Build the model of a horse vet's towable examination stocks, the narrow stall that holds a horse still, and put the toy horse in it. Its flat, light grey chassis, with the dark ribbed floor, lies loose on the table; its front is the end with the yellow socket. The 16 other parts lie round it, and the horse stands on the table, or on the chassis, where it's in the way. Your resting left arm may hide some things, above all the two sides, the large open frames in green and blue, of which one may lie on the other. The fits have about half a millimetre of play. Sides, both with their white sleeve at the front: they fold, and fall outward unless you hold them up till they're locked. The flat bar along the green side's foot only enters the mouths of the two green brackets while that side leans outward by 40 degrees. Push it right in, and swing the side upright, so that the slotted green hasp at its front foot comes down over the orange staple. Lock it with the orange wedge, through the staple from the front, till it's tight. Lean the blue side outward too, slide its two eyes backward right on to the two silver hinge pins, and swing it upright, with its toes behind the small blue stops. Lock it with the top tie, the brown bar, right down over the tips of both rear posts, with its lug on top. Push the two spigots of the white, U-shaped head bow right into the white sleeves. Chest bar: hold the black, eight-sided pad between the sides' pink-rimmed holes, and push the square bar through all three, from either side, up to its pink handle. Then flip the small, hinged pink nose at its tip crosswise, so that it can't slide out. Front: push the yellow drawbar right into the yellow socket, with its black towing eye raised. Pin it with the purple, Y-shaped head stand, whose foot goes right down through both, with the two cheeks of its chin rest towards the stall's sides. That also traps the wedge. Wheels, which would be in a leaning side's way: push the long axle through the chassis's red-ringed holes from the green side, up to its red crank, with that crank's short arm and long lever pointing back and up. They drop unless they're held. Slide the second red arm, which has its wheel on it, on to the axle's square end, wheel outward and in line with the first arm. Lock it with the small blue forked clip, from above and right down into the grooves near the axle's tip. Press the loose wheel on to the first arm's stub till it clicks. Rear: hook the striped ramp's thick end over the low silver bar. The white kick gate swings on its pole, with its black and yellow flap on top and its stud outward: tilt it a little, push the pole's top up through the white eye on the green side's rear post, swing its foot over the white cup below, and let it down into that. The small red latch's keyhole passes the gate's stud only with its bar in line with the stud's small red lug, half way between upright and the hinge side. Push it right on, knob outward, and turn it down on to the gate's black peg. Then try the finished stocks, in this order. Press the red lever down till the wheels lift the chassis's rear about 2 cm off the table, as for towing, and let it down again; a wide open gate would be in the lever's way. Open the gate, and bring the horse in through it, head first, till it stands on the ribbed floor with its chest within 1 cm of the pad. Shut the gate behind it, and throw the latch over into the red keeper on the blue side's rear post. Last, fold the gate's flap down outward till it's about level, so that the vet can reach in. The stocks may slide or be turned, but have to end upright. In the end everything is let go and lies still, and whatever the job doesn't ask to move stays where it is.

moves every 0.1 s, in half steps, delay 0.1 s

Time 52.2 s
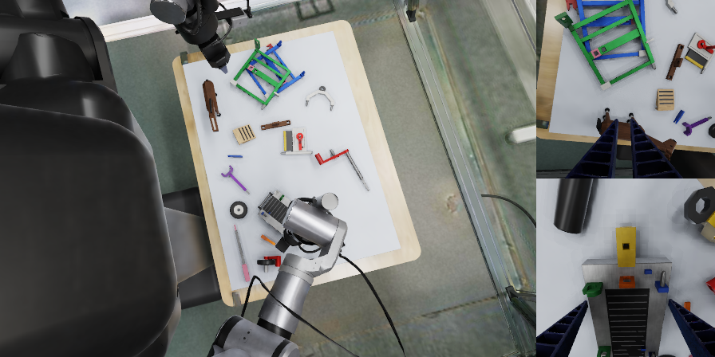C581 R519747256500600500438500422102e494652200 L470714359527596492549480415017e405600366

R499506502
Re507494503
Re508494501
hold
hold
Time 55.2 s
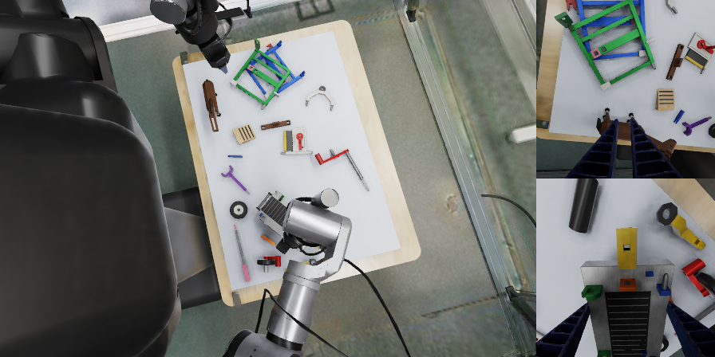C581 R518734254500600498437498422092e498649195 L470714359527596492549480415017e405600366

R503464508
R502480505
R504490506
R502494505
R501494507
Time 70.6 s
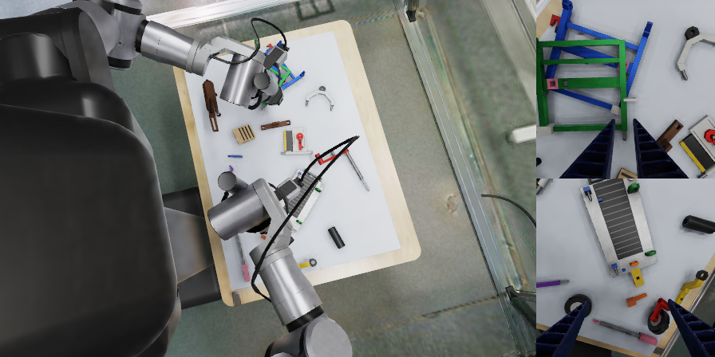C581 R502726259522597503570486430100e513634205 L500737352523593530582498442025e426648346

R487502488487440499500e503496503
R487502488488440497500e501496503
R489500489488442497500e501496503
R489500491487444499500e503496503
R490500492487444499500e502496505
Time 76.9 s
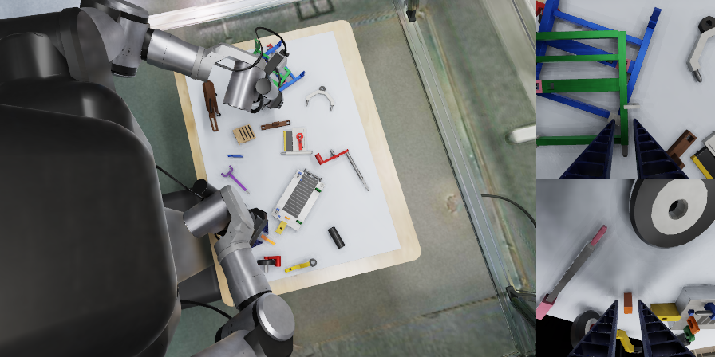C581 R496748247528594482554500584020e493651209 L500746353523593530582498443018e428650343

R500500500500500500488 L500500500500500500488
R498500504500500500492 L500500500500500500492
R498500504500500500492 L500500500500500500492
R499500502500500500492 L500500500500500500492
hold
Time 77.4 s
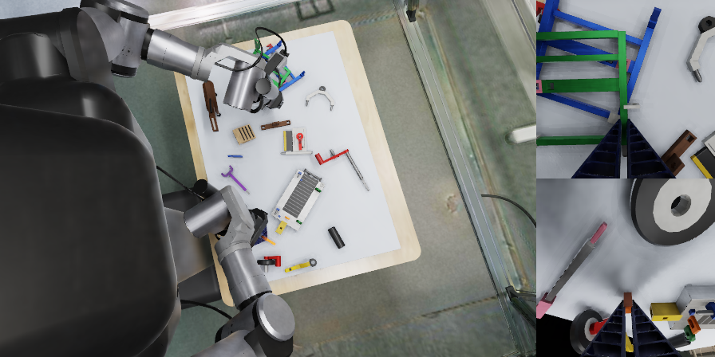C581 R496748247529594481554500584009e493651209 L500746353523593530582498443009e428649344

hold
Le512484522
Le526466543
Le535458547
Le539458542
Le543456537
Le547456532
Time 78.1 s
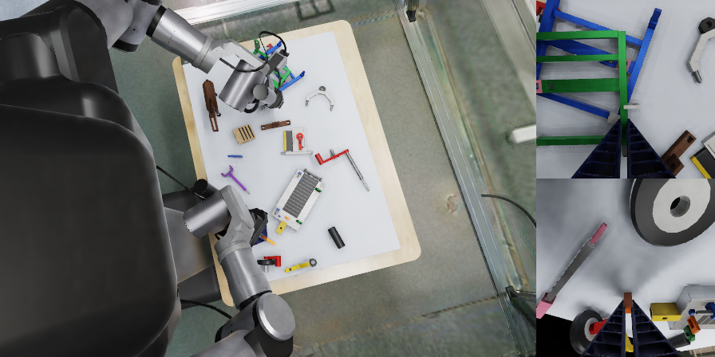C581 R496748247529594481554500584009e493651209 L500746353523592530582498443009e435642352

Le546460525
hold
hold
hold
hold
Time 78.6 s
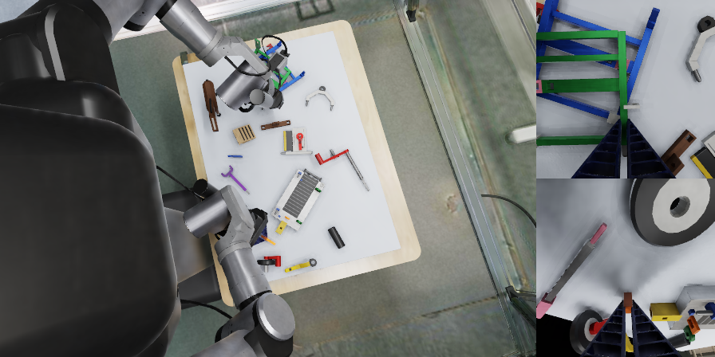C581 R496748247529594481554500584009e494651208 L501746353523592530582498442009e442635357

R500478500 L499492502
R501454498 L499486502
R509436473513508501492 L502472501
R515430448524516503492 L505464498
R522428425526524504492 L513456488496494498492
R522426425529532503492 L518454477493488497492
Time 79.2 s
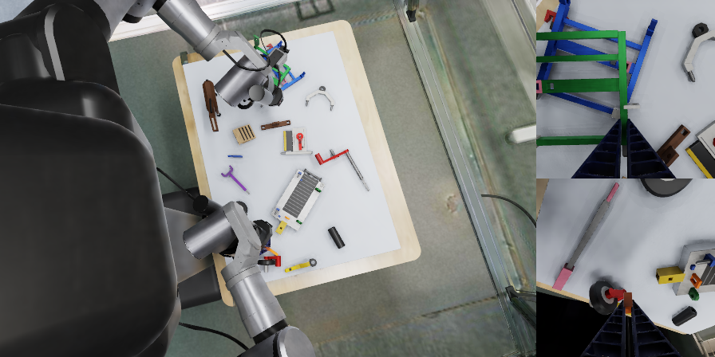C581 R499733237526596490563491577009e501645190 L500739352522593529583498444009e442632359

R524424415528544501492 L529454466489484495492
R523422412529552499492e512432371 L531458461486480497492
R520432424527558498492e498434389 L534458460484480496492
R520440435526562495492 L534458458485480494492
R514458456527566498492 L532458459487480495492
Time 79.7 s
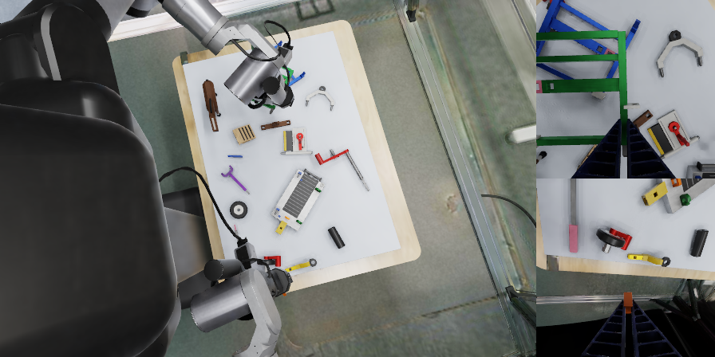C581 R505717217526597501589476539009e504632162 L506730344520595523591491459009e445630360

R511472468527566498492 L533458457486480497491
R509480478527568498492 L533458457486478497491
R508482480524568499492 L534458458486478497491
R510482480524566499492 L533462455484480496491
R510482480525566497492 L533462455485478494491
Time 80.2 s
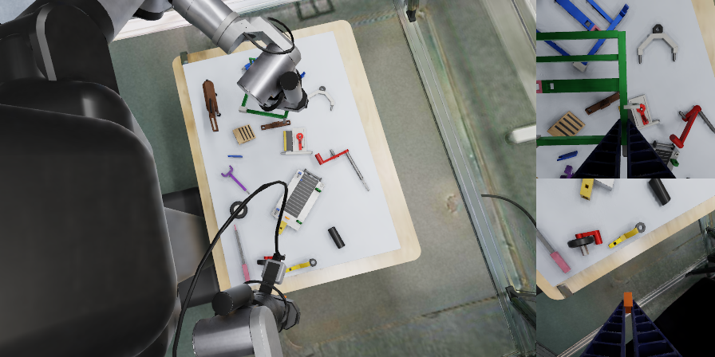C581 R508711210529595506592473472009e495627148 L513720333518597514597485480009e449630359

R508484480525566497492 L534468453484476496491
R508484481527566498492 L536472450483476495491
R509486482526566500492e475478472 L537480450483476495491
R510488487526566500492e477482478 L536488450482474497491
R506496496527564502492 L538494449482472497491
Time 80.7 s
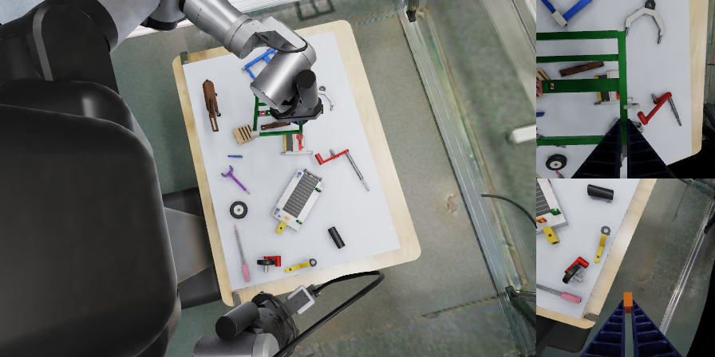C581 R510707205535593509556486418009e487623140 L521714320520598503598480504009e453633355

R503504503528564505492 L537496450483474495491
R503510510528566505492 L536496450483474495491
R500514515527564507492 L537498450483472495491
R500516517529564508492 L538498449483472495491
R502516516529564508492 L537496450483474495491
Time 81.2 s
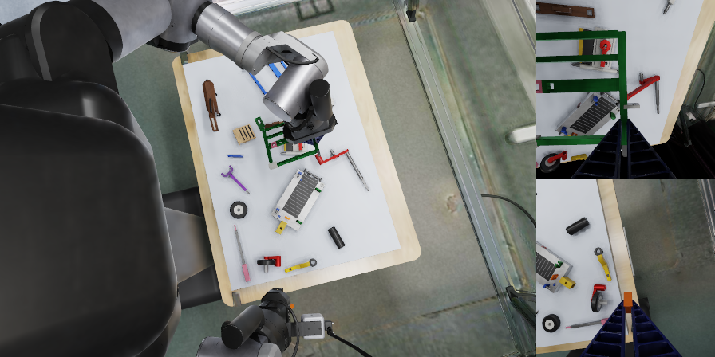C581 R511709208537592512499513401009e479626138 L530714307523597493593480532009e457639349

R500516515529564509492 L537496450482474497491
R501516513528566511492 L539498451482472497491
R501518518530566512492 L540498449483472495491
R499522523529564514492 L538498449483474495491
R496534537528562516492 L536498450482474497491
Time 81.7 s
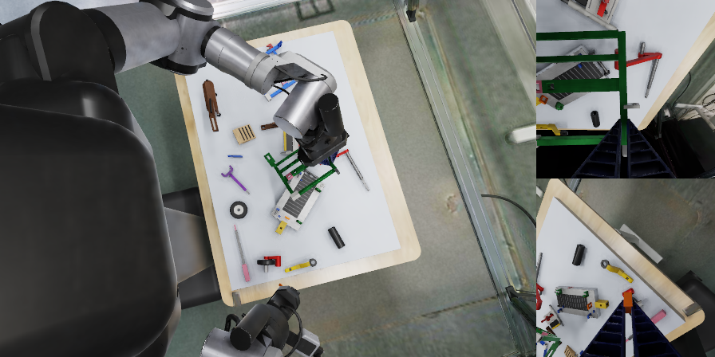C581 R510714214535592515441534427009e468634141 L539713293529594484581485557009e460644340

R492546551529562518492 L535498452482472497491
R487560568530562523492 L536498450481472494491
R485570578527560524492 L534500449481472494491
R484568578524560525492 L532504453482474497491
R482566570522560526492 L531506455484476498491
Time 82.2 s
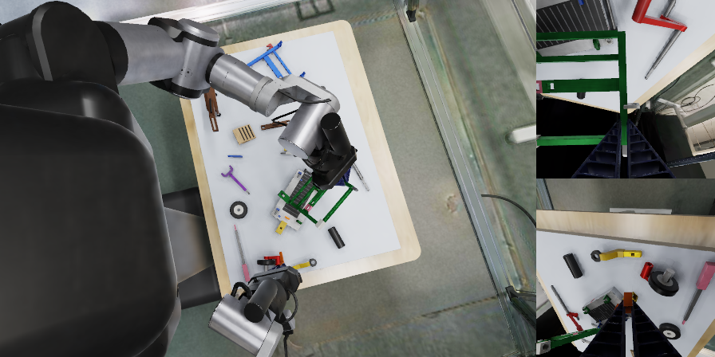C581 R508727231528593523407532481009e456650155 L548713280538589476563493577009e462650330

R488554556522562526492 L524516467488480497491
R489542543519562527492 L518524473490486498491
R492534529516558524492 L510528487494492500491
R492530529517554522492 L507526494
R493524517510538517492 L504520500500496500491
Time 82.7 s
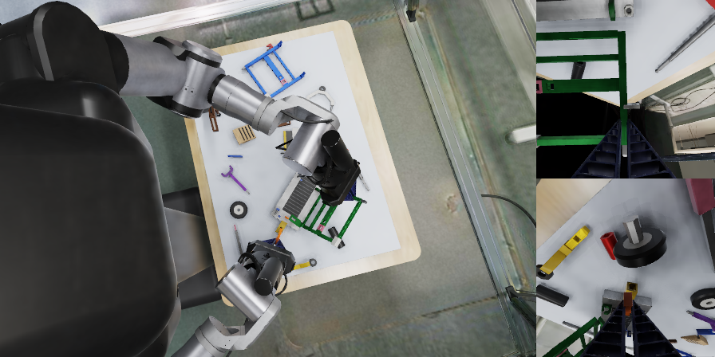C581 R505738246520594528408508538009e446659174 L553718272543586473553500585009e462653323

R496516509506524511492 L502514496
R499508502502510505492e509500493 L502506496e508494507
R499504497e514498486 Le506492511
R502502496
hold
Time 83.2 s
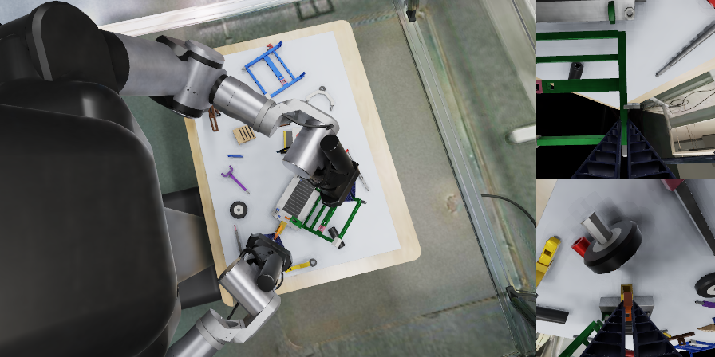C581 R504741248517594530414499552009e445659178 L553721272543587474552500586009e463653322

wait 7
L497500501
L496500500
L493504501
L490510503
L492510503
L495506502e505494509
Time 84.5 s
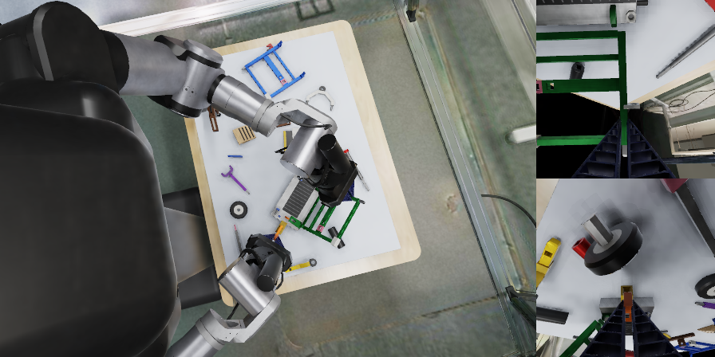C581 R504741248517594529414500551009e445659178 L552721272543586474551500586009e462653323

L497506503e506494511
L495506502
L492508503
L491510505
L489514506
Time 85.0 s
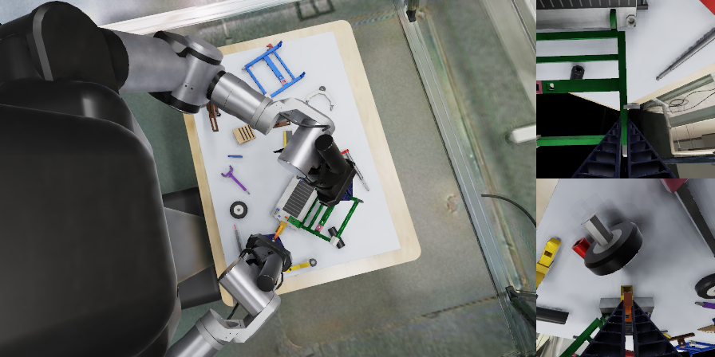C581 R504741248517594529414500551009e445659178 L552722273544586474551500586009e462652325

L487516505
L487516505
L492510503
L495506502
L497504503
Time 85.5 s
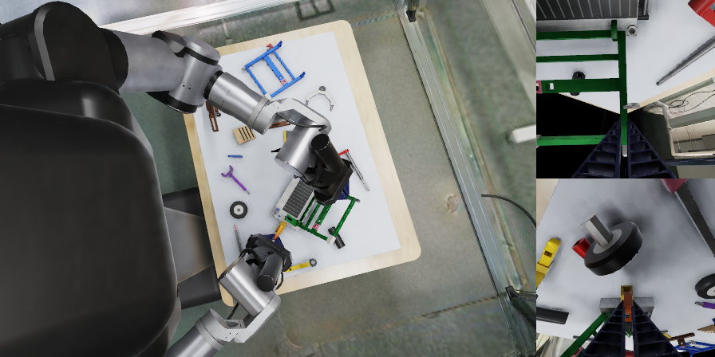C581 R504741248517594529414500551009e445659178 L550724274543586474551500586009e461653325

L497504501
L497504501
L497504501
L497504501
L497504501
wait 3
L497498503499500497491
L494500504496500494491
L491500507493500491491
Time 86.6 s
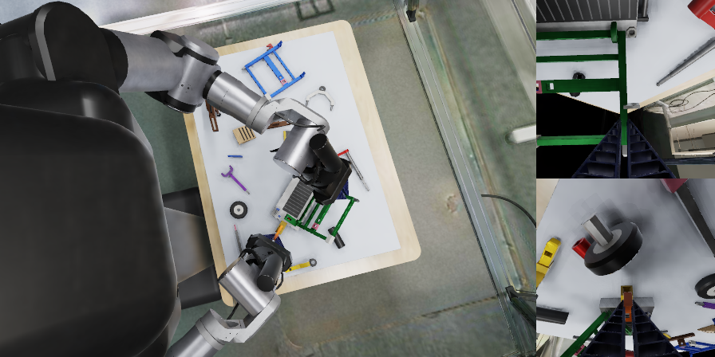C581 R504741248517594529414500551009e445659178 L550724274545585473552500586009e459653326

L488502508492500488491
L485504509494500489491
L485506511494500489491
L480504511492498488491
L477502514491498485491
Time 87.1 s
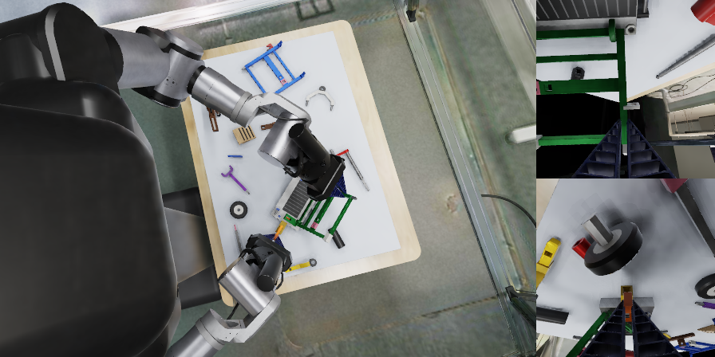C581 R504741248517594529414500551009e445659178 L549723275555577467552500585009e451655329

L474500517488500482491
L471500518486500481491
L469502518487500479491
L469504518487500479491
L469510518486498481491
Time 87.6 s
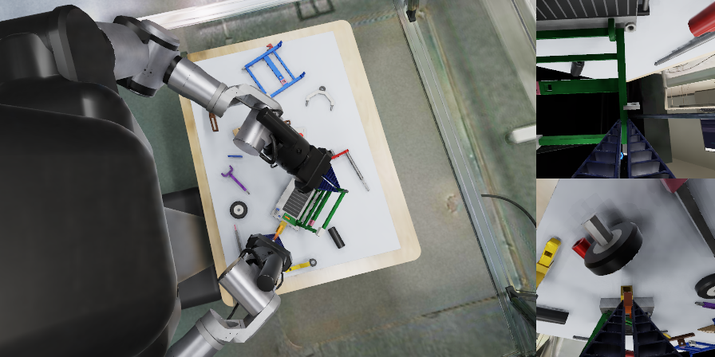C581 R504741248517594529414500551009e445659178 L544720278569559458552500585009e439655335

L469514518488500482491
L475518514495500491491
L478520512496500494491
L477518514495500491491
L478520512497500497491
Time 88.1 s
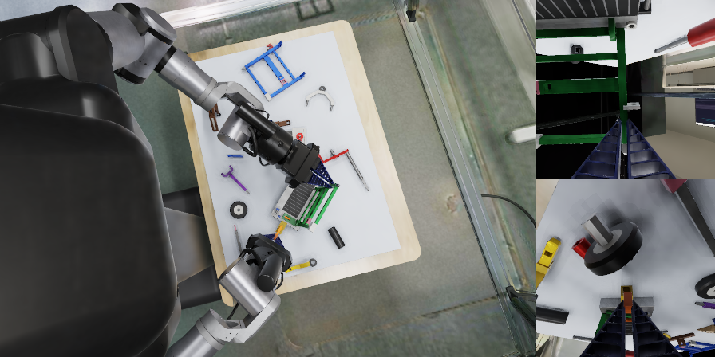C581 R504741248517594529414500551009e445659178 L540718280578540453551500586009e437652340

L480520511497500497491
L478520512496500494491
L481520510
L483520510499500497491
L480520511498500495491
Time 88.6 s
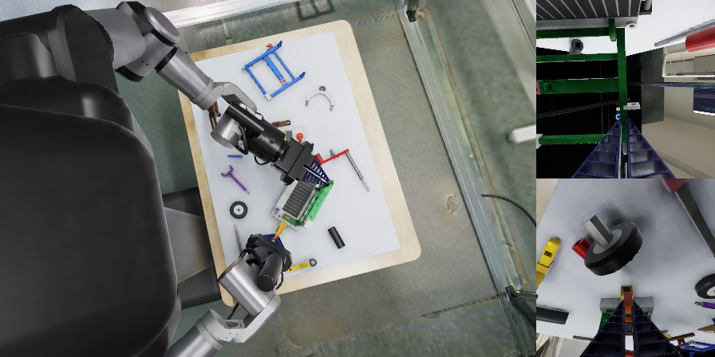C581 R504741248517594529414500551009e445659178 L538718281581532451551500586009e438652340

L484520508
L489522506
L489520506
L490518504502500505491
L490518504502500505491
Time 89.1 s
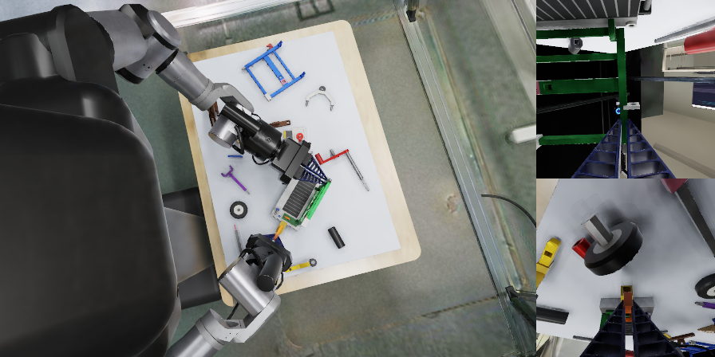C581 R504741248517594529414500551009e445659177 L537718282582528451551500586009e438653339

L500500500500500500491
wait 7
R503504499
R504506500498500499492
R506504502
R506502511e527502492
R505500513e533502488
R507500514
